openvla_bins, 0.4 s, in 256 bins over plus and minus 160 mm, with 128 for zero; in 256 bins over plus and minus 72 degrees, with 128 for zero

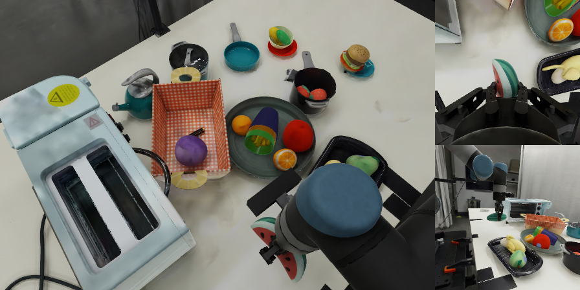R 130 186 542, 1 46 89, 80 -53 27, 41. Camera 677, 0 -46 -89

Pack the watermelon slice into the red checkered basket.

78 52 144 128 103 81 2
